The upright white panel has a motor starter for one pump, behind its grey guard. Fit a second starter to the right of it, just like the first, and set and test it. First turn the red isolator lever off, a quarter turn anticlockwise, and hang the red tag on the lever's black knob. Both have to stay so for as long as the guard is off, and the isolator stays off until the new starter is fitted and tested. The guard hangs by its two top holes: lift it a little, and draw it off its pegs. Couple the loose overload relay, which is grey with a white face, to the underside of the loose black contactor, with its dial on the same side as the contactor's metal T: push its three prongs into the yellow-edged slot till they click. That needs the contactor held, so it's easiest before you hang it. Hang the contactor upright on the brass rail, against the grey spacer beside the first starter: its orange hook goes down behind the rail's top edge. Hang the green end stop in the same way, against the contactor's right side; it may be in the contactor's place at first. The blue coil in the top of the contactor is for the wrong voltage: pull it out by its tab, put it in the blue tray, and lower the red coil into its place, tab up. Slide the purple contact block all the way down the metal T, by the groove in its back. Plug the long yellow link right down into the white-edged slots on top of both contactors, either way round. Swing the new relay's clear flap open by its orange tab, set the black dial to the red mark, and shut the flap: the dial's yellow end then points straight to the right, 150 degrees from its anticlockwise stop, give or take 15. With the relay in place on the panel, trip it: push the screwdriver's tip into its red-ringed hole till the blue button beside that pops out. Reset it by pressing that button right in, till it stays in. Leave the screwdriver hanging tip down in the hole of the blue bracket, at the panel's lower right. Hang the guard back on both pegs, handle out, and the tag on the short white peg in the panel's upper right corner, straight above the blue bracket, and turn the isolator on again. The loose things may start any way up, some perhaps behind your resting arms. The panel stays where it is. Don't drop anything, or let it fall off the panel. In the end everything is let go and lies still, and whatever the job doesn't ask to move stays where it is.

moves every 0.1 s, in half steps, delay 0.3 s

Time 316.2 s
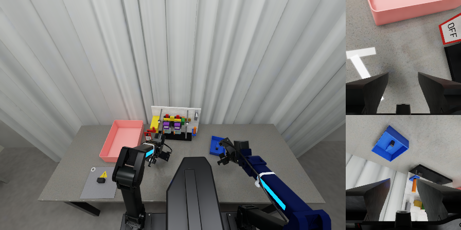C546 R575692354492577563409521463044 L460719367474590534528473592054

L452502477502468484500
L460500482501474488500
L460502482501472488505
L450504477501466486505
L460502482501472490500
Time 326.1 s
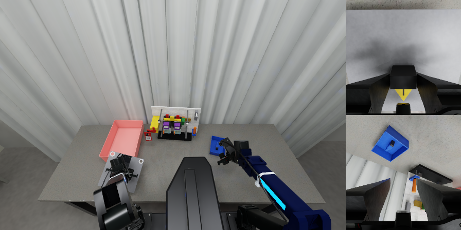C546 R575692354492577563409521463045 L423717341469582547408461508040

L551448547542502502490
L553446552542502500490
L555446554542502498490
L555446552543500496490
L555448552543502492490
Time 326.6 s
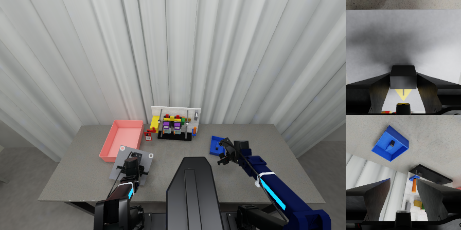C546 R575692354492577563409521463045 L438711348472570566409458505040

L557446554545502491490
L555446554543502490490
L557444556543502488490
L559446556544502484490
L551448551540500484490
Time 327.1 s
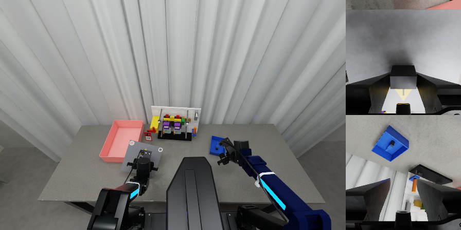C546 R575692354492577563409521463045 L454708357480555581408461503040

L551444553542502482490
L555446554542502480490
L553448550538504482490
L555446552538504480490
L557450554539506476490
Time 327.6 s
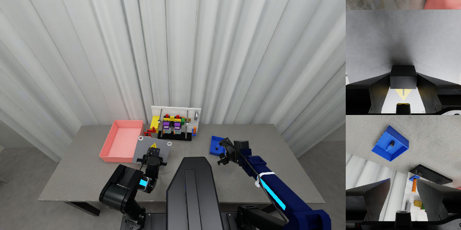C546 R575692354492577563409521463045 L469705367490539591405470502040

L555452550537506476490
L559452550537506474490
L561454550535508473490
L554456546533508475490
L533458532524504480490
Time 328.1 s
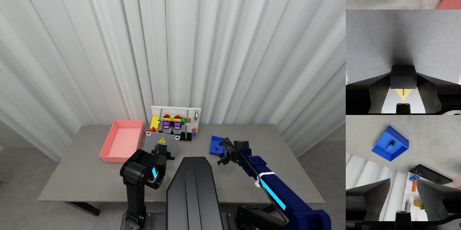C546 R575692354492577563409521463045 L481702377499524597402481504040

L525460527522504482490
L525464527520504482490
L526466525520504484490
L522464520520504484490
L518464516518504486490
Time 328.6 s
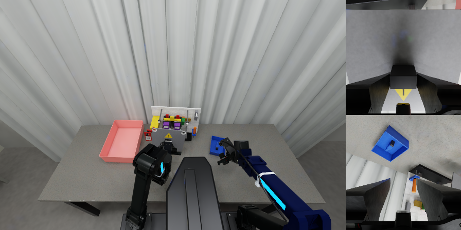C546 R575692354492577563409521463045 L491701385506513599401491507040

L517464514515502487490
L515464514515502487490
L513466513515502487490
L511466513515502487490
L509466511513502489490
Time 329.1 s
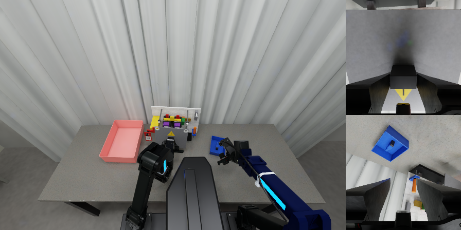C546 R575692354492577563409521463045 L496701388510508599401496510040

L505466507513500491490
L504468504511500493490
L500468504511498493490
L498468504511498493490
L498468504511498493490
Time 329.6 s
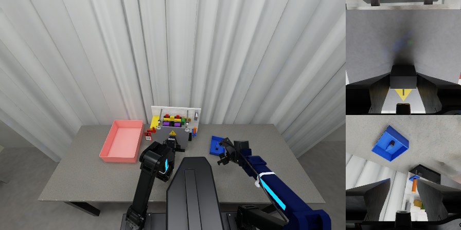C546 R575692354492577563409521463045 L497700389511506599401498511040

L500468504511500493490
L500474502509500495490
L500482502506500497490
L498490500
L500496500
hold
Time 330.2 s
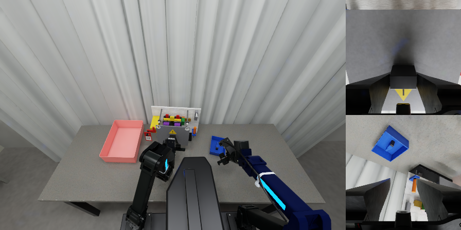C546 R575692354492577563409521463045 L497697390511501599401500511040

hold
L499498508
L500498518
L502502522
L502508518
L503512514
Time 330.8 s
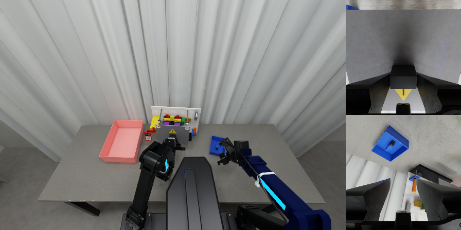C546 R575692354492577563409521463045 L498695391510500599401501510040

L503512514
L503510514
L503510514
L501512510
L500514504
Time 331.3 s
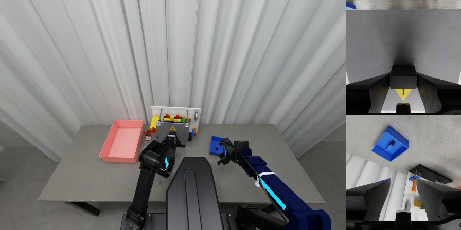C546 R575692354492577563409521463045 L498695395510499599401501510040

L500512502
L502510500
L500510500
L500510500
L500508500
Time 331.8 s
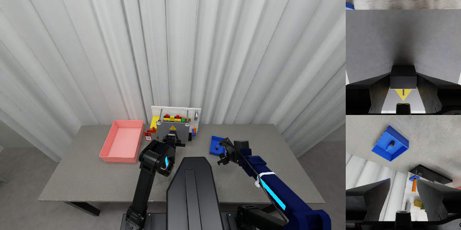C546 R575692354492577563409521463045 L498695396511500599401501511040

L500506500
hold
hold
hold
hold
L501500506
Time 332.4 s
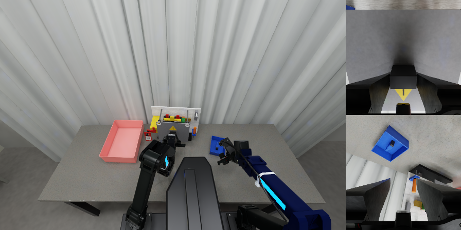C546 R575692354492577563409521463045 L498696396511501599401500511040

L501500510
L501500514
L501500514
L503500514
L503500512
L501502512
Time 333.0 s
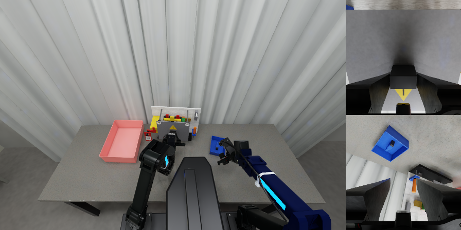C546 R575692354492577563409521463045 L498696399511501599401501511040

L501500514
L501500510
L502500504
L502502502
L502506502
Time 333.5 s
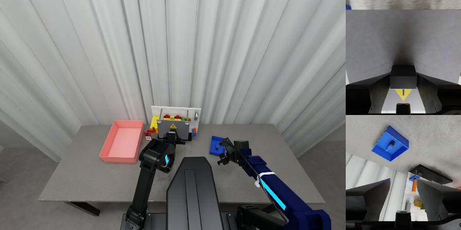C546 R575692354492577563409521463045 L498697401511501599401500511040

L502508502
L502508502
L502506502
hold
hold
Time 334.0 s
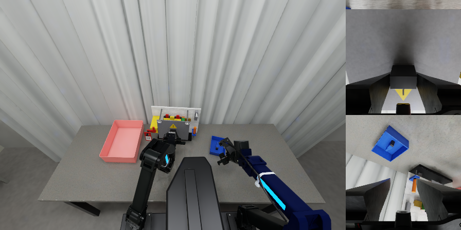C546 R575692354492577563409521463045 L498698401511501599401501511040

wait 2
L502502502498500502518
L502502502498500502518
L502504500498500502516
L498512496
L498508498
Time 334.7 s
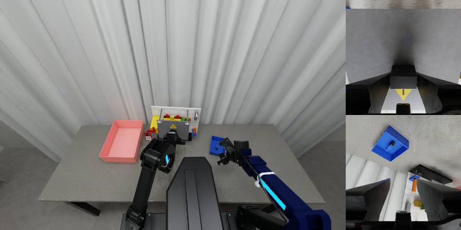C546 R575692354492577563409521463045 L499696402511499599401501511054

L498506498
hold
hold
hold
hold
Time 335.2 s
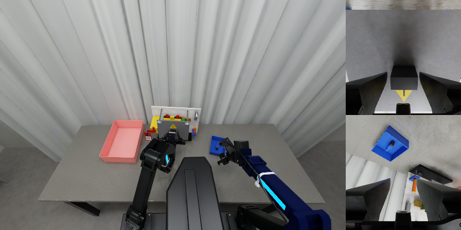C546 R575692354492577563409521463045 L499698401511501599401500511056

hold
L499488488
L498476476
L492460461
L489456451
L468478457496500502500
L449504465491500505500
L436528477489500507507
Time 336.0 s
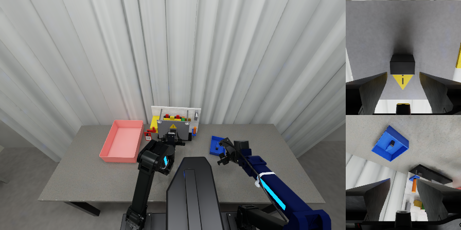C546 R575692354492577563409521463045 L496691393511501599401501511056

L435532487489500505507
L441532492491502505500
L440532494492504503505
L438532496492504503500
L438534498490502503500
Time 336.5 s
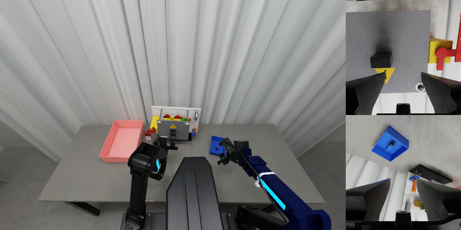C546 R575692354492577563409521463045 L483696389509510599400498509063

L440534500490502503500
L439536504490504501500
L443538504490504501500
L466526503492504501500
L476520504494504499500
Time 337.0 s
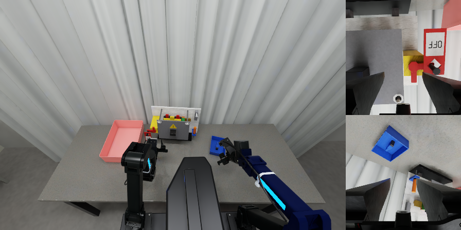C546 R575692354492577563409521463045 L465705389509519598400498509067

L475518506494504499500
L471520505494502499500
L478518504494502499500
L484516502
L488514503496502500500
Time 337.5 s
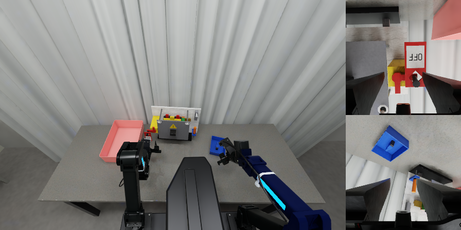C546 R575692354492577563409521463045 L458709390510523597401499510067

L490512503
L488510503496502500500
L488512501
L488512501
L494508499
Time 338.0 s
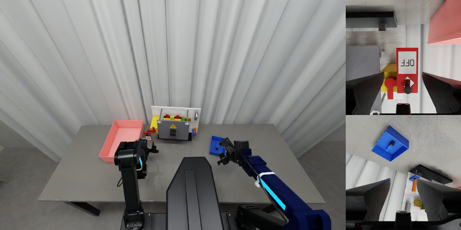C546 R575692354492577563409521463045 L454711391510525596401500510067

L498504500
hold
hold
L502504498
L502504498
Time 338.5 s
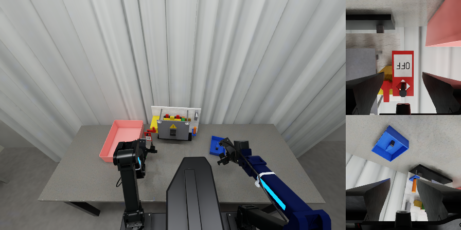C546 R575692354492577563409521463045 L453712392510526596401500511067

hold
hold
hold
hold
L500502516498500500500
L503506528
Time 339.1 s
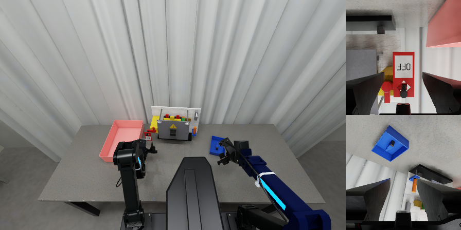C546 R575692354492577563409521463045 L453713391511526596401500511067

L503510526
L504514521
L502512518
L502510516
L501508514
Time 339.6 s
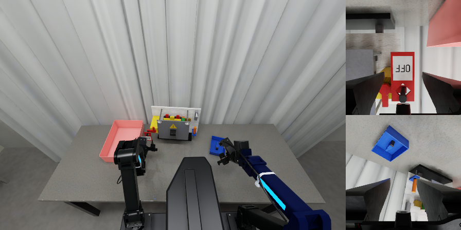C546 R575692354492577563409521463045 L454713397512526596401500512067

L501508512
L501508512
L503510514
L503508512
L501508506498498498473
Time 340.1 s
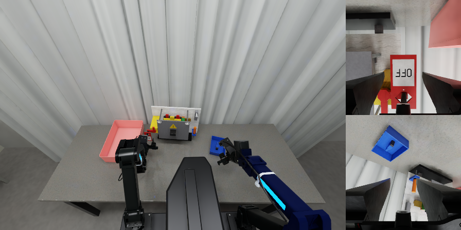C546 R575692354492577563409521463045 L454714400512526596401500512067

L500506500498498498473
L500504500498498500483
L500502500500498500494
L500502500500498498495
L500500500500498498495
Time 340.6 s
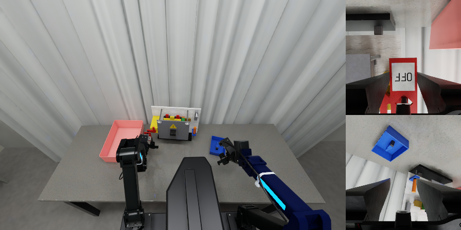C546 R575692354492577563409521463045 L454715401512526596401500512046

L500500500498500500505
hold
hold
hold
L498496500
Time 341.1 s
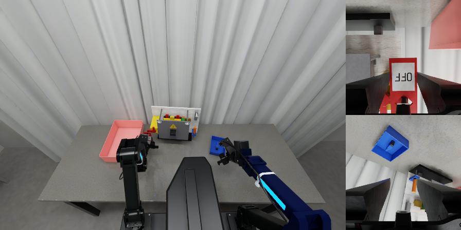C546 R575692354492577563409521463045 L454715401511527596401500511046

L498490500
L498486500
L498482502
L498486502
L498492502
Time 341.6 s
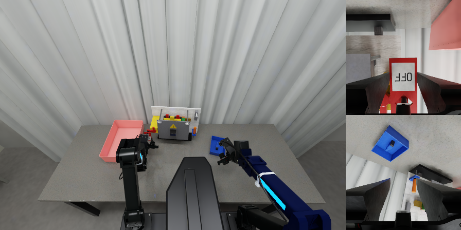C546 R575692354492577563409521463045 L455714401511528595401501511046

L499494494
L497494486
L497492490
L497488494506500501500
L497486492506500501500
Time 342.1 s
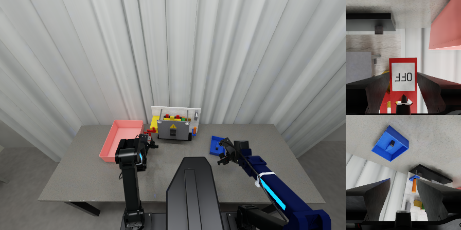C546 R575692354492577563409521463045 L455714400511529595401501511046

L497488492
L499488492
L499488490
L499488490
L498488496
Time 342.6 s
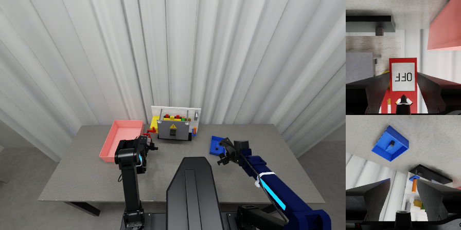C546 R575692354492577563409521463045 L454714397510529595401501511046

L500488500
L500488502
L500488504
L500488504
L500488502
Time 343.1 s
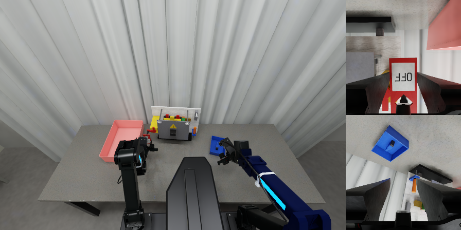C546 R575692354492577563409521463045 L454714395510529595401501510046

L500492502
L502496502
hold
hold
hold
R481502506502496504500 L500500482
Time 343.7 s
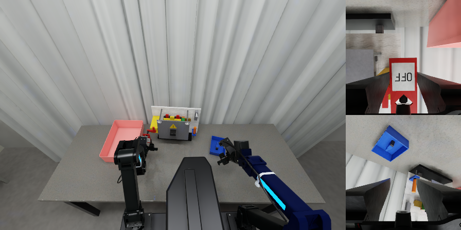C546 R575692354492577563409521463045 L454713396511527596401501511046

R465502512505492511500 L500502464
R441504522508488517490 L514498461500506500500
R429504527508486521490 L525492468500510500500
R433504523508486521493 L531490475498510502500
R433502523508486523491 L550492483496514502500
R427502525508484523491 L567494489494520501500
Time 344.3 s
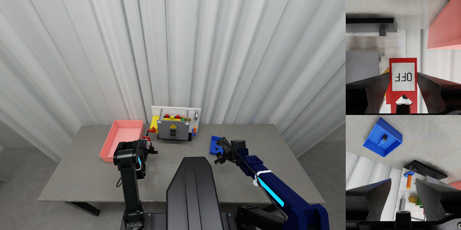C546 R564694358480573565411514457036 L456713388514528595401501514046

R427502523508484523495 L571498491492522501500
R427502523506484523492 L573498491492524503500
R427502523506484523493 L575498492492524503500
R425500523506482523500 L575498490492524503500
R427494525508482523500 L578498488490524503500
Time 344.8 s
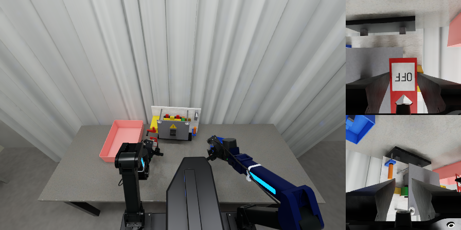C546 R550695363462566565415503448025 L470710386527531591404500528046

R425494525506482523500 L578498488490524503500
R427494523506482523500 L576498488492524503500
R428496521504480522500 L576498486492524503500
R428496521504480521500 L576496486492524503500
R432496517504482519500 L569496489492522503500
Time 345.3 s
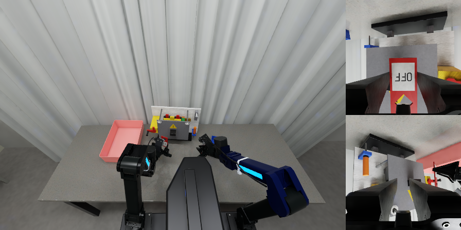C546 R533697368443557560423491436021 L489708384543536583412500547046

R455496509503488514500 L547500491494516503500
R479496504501494508500 L539502492494514503500
R494496503 L535500494496512504500
R496498502 L535498494496512502500
L531498493496510502500
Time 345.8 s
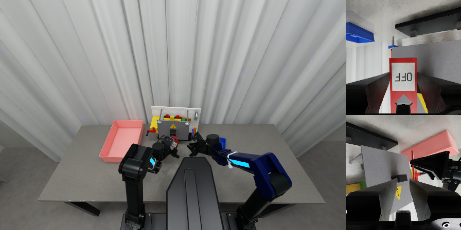C546 R521696371431548554432484428021 L503707382555541573420500560046

L525498494498508502500
L521498496498506502500
L519498496498506500500
L519498496498506500500
L519498496498506500500
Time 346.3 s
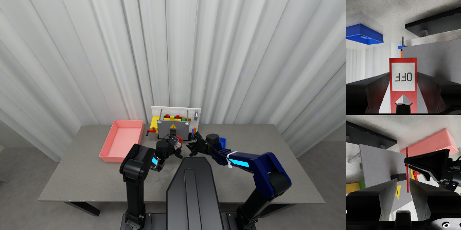C546 R521696372431548554433483428021 L510707380560542568425500566046

L517500496498506502500
L510500497
L504500498
hold
hold
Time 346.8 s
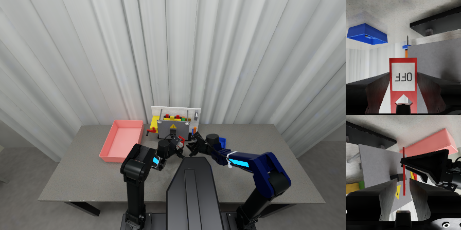C546 R521696372430548554433483428021 L512707380562543566427500568046

hold
R487506511500498498500
R478510518
R480510516500496498500
R486510515
R487510513
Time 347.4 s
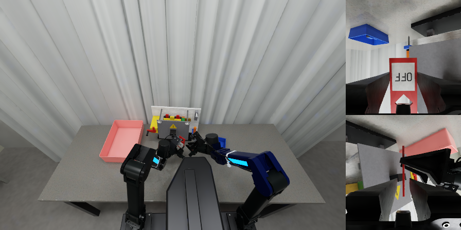C546 R518697373430548552434483427021 L513706380562543566427501568046

R487512509
R491510509
R495508510
R493508511
R493508511
